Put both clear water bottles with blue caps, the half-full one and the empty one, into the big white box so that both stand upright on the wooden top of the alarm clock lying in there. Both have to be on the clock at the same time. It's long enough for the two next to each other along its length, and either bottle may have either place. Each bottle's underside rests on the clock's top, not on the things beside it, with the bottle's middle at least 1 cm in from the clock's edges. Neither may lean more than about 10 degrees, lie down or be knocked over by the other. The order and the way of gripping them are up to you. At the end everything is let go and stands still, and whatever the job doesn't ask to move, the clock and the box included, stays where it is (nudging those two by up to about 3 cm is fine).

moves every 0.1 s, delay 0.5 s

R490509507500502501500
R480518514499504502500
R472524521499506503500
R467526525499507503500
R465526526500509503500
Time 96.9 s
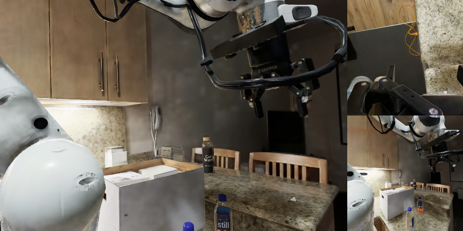C499 R555507355519597512444501583087e431447303

R465526525500509502500
R472520519501508501500
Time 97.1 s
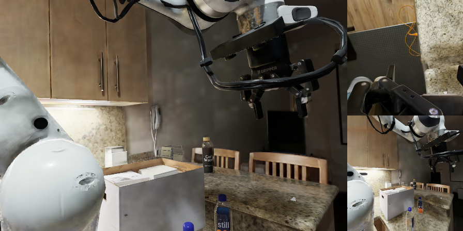C499 R554508356518598511445501583087e431447303

R472521518501509501500
R471522519501510502500
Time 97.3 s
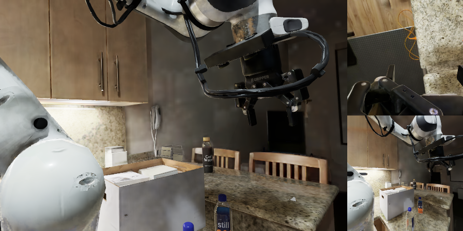C499 R551512359516598509447501585087e430447303

R468525522500511503500
R473521519500509502500
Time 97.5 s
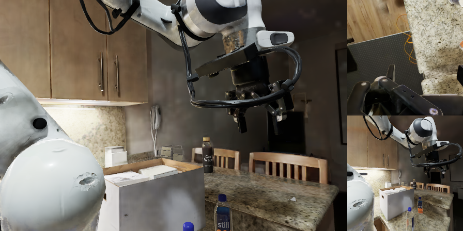C499 R546516363514599507450501587087e429448304

R473522519500509502500
R473524520500510503500
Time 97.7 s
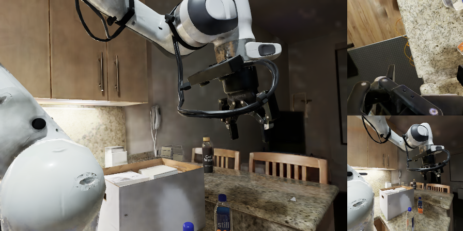C499 R541520366513599506454501589087e428448304

R470527521500511504500
R475522518500509503500
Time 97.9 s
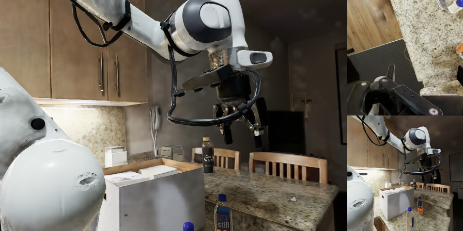C499 R537524368511599505458500591087e427448304

R476524519500508502500
R476527520500509503500
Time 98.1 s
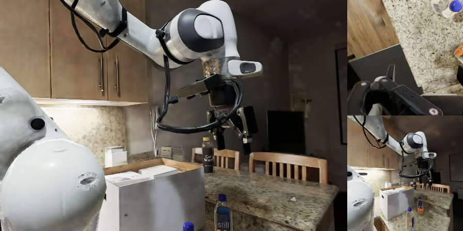C499 R533527371509599504462500592087e426448304

R473531522500510503500
R478526518500508503500
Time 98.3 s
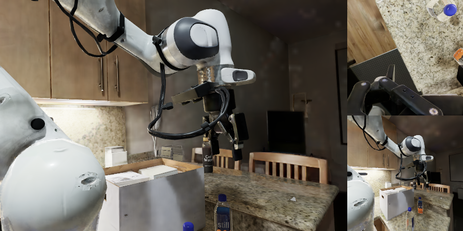C499 R529531374507600503466500594087e426448305

R479529518500507502500
R479531519500507502500
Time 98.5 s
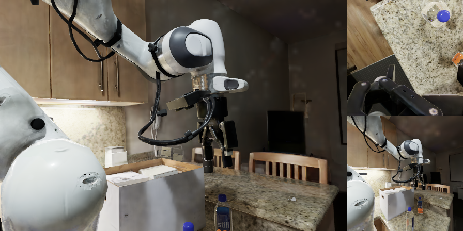C499 R525535377506600502470500595087e426448305

R477534520500507502500
R480530517499506502500
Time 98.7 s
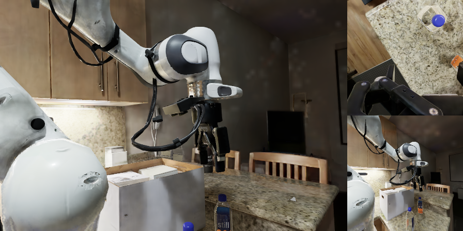C499 R521538379504600501473500596087e426448306

R485529513500504502500
R490526511500503501500
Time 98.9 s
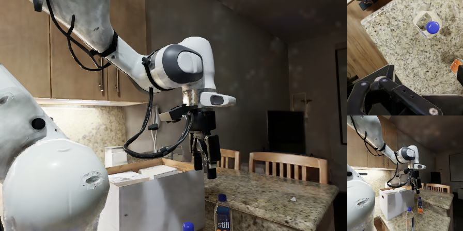C499 R517543382503600501477500597087e426448306

R492524509
R493521508
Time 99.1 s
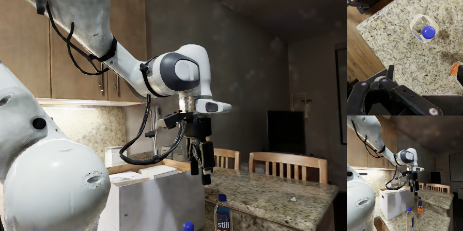C499 R514547385502600501480500598087e427447307

R494518507
R495515506
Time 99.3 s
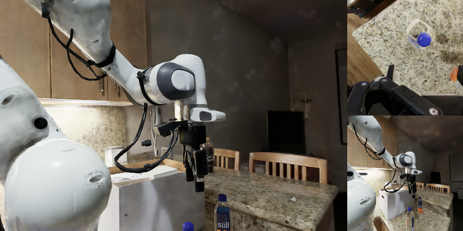C499 R511552387501600500482500598087e429447308

R495512506
R496511506
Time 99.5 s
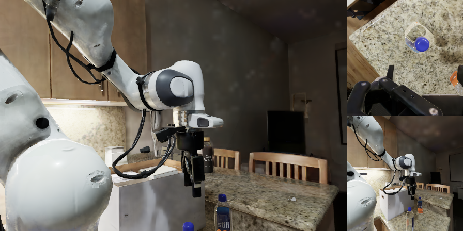C499 R509555388500600500482500598087e430446310

R496511506
R496511505
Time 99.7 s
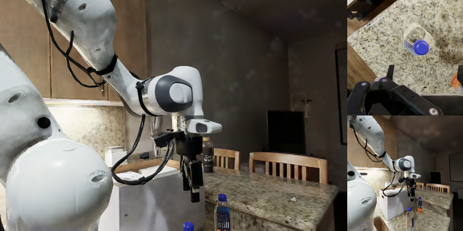C499 R508558389500600499483501598087e431445311

R496509505
R497506504
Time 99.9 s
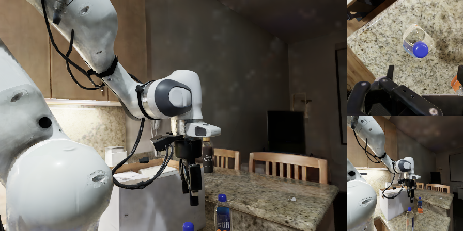C499 R508561389500600499483501598087e432445312

R498504504
R498502503
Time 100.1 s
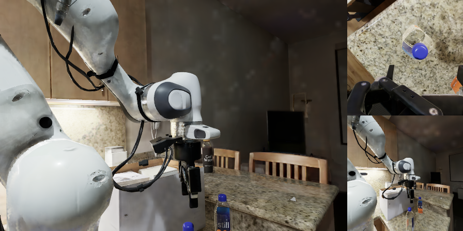C499 R507562389500600499483501599087e433445312

R498502503
R499501502
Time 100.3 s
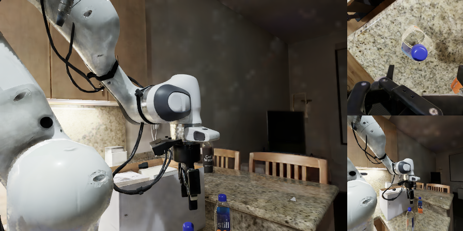C499 R507563390500600499483501599087e433444313

R499501502
hold
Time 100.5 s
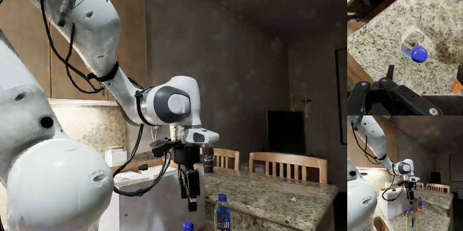C499 R507564390500600499483501598087e434444313

hold
hold
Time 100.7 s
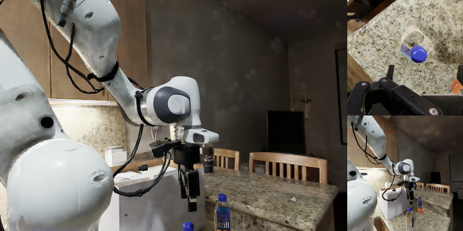C499 R507564390500600500483500599087e434444313

hold
R500511498
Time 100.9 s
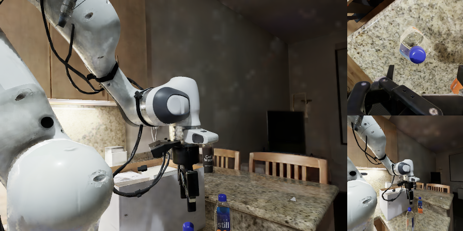C499 R506564391500600500484500599087e434444313

R500520497
R499526496
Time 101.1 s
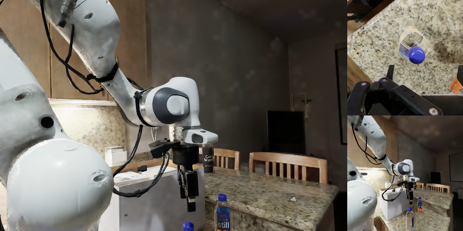C499 R506564391500600500484500599087e434444313

R499521497
R500518498
R500515499
R500514499
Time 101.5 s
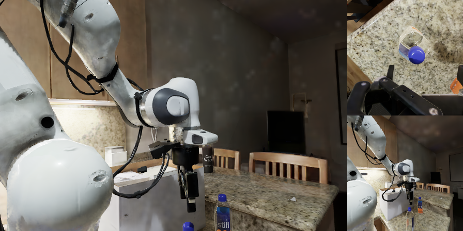C499 R506566391500600500484500599087e434444314

R500512499
R500511499
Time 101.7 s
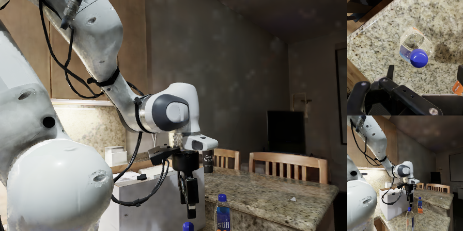C499 R506569390500600500484500599087e436443315

R500510499
R500510499
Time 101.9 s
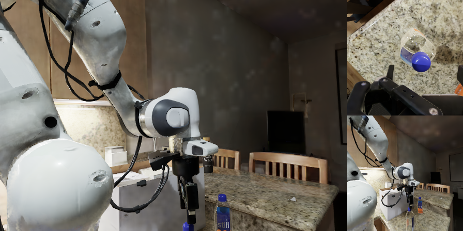C499 R506572390500600500484500599087e438443317

R500510498
R501507499
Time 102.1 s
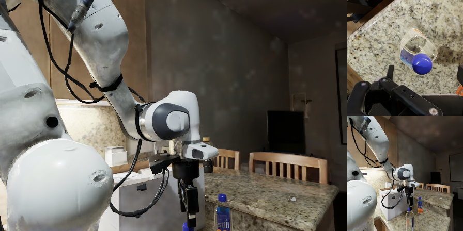C499 R506574390500600500484500599087e439443318

R501504499
hold
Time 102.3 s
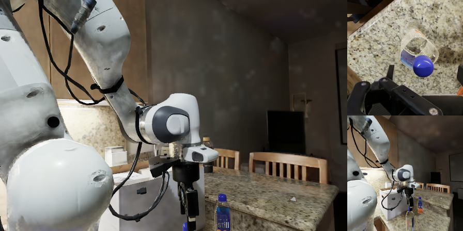C499 R506576389500600500484500599087e440442319

hold
hold
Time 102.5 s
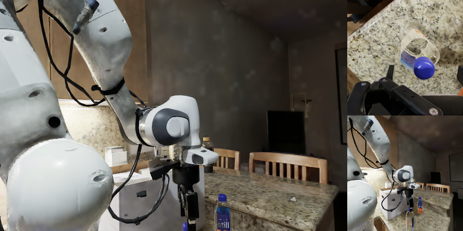C499 R506577389500600500484500599087e441442320

hold
R501499499500500500460
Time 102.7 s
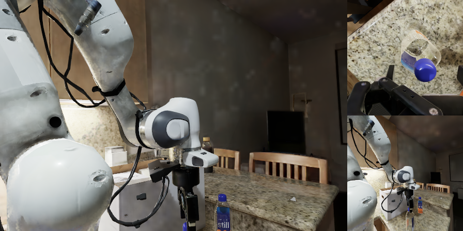C499 R506579389500600500484500599087e442442321

R501499499500500500460
R501499499500500500460
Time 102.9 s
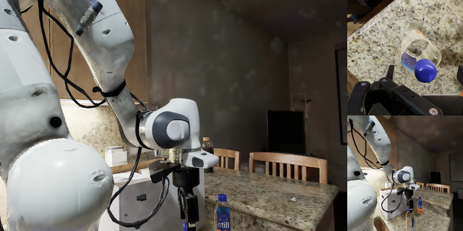C499 R506579389500600500484500599087e442442321

R501499499500500500460
R501499500500499500460
R500499500500499500460
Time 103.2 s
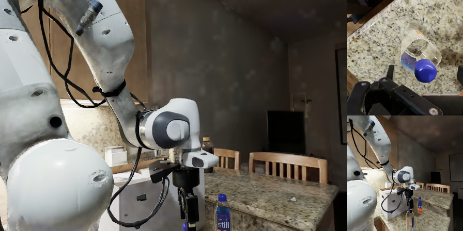C499 R506579389500600500484500599086e442442321

R500499500500499500460
R500499500500499500460
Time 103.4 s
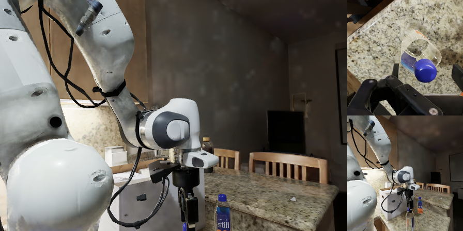C499 R506579389500600500485500599071e442442321

R500499500500499500469
R500499500500499500470
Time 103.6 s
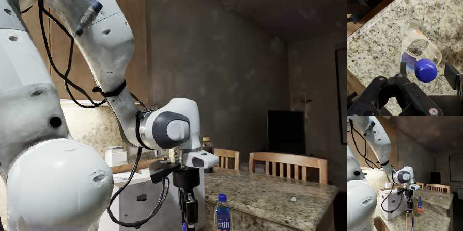C499 R506579389500600500485500599053e442442321

R500482500500499500470
R500464500
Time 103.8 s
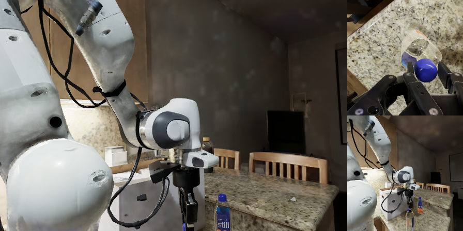C499 R506579389500600500485500599035e442442321

R500440500
R501421501
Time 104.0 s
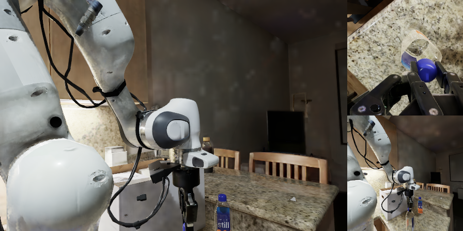C499 R506579389500600500485500599030e442442321

R502410500
R502406497
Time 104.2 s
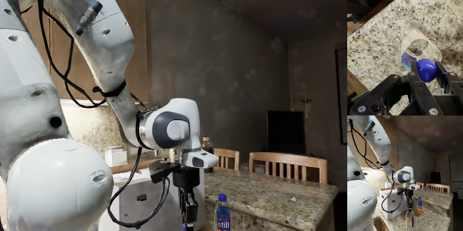C499 R506579389500600500484500599030e442442321

R501407496
R502409496
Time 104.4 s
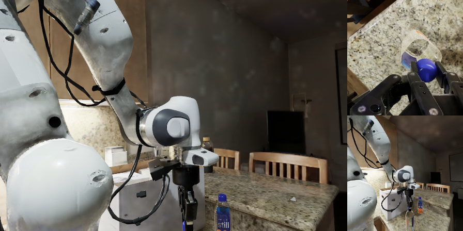C499 R506576389499600499484501599030e440442319

R501411501
R501413507
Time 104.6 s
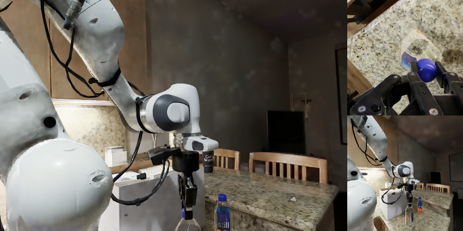C499 R506566390499600499484501599030e434444314

R499419520
R497424531
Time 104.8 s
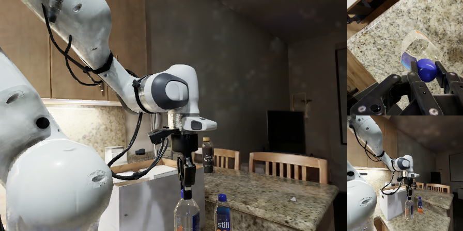C499 R505553391499600500484500599030e428447309

R496441539498503500490
R494456545497503501490
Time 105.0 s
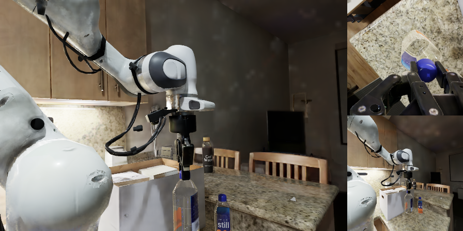C499 R505540391500600501483499599030e424449305

R493469548497503502490
R494479538497503503490
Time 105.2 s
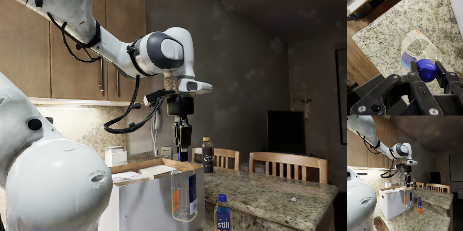C499 R504528393500600502482498598030e423450304

R494484540498503503490
R493486542498504503490
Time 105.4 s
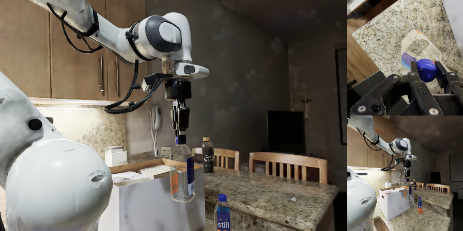C499 R503518396501600503481497598030e423450305

R491487547498504502490
R492488540499504502490
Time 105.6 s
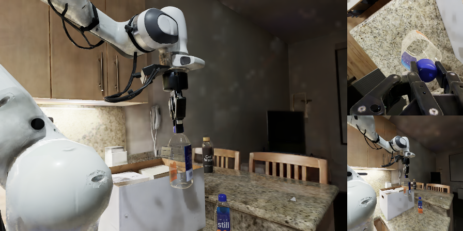C499 R502512402502600503481498598030e425448307

R492491542499503502490
R492493544499503502490
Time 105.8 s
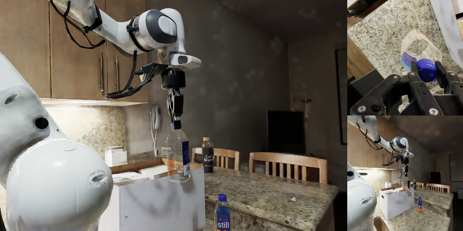C499 R500510408502600502481499598030e428446311

R491494549499504501490
R494494542499504501490
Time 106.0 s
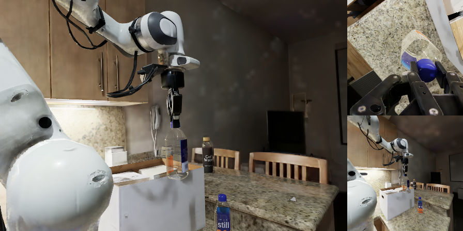C499 R499509414501600501481499598030e431445314

R495495545500503500490
R497495547500503500490
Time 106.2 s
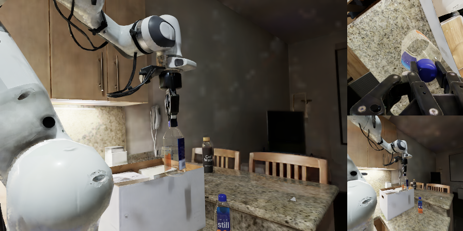C499 R497508420501600501481499598030e434444317

R497495550500503499490
R499495544500504499490
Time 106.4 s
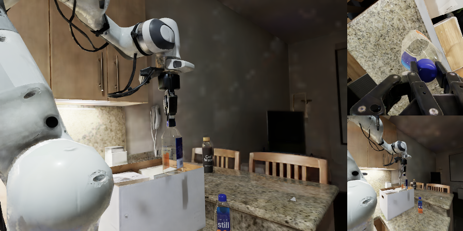C499 R495508425500600501481500598030e437443320

R500496541500504499490
R501495536500504498490
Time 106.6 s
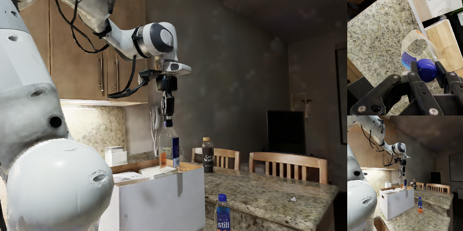C499 R493509431499600500481500598030e440442324

R502495533499503498490
R501495530500503498490
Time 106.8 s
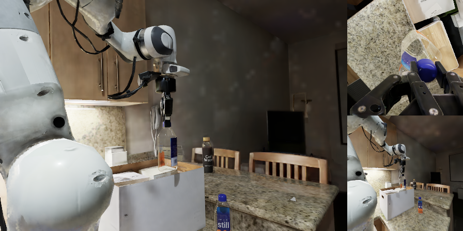C499 R491509436499600500481499598030e443442327

R502495526500503498490
R503494522500503498490
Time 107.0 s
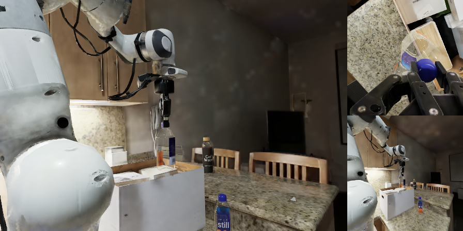C499 R490509442498600501481499598030e446441331

R503494519500504498490
R503494518500504498490
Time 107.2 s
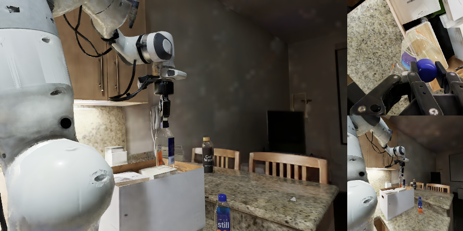C499 R489510446498600500481499598030e449441333

R503495517499504498490
R503495516499503498490
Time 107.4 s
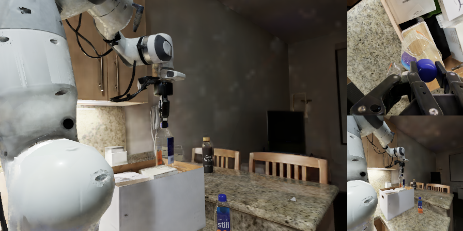C499 R488510450498600500481499598030e451442336

R503495514499503498490
R503495510499503498490
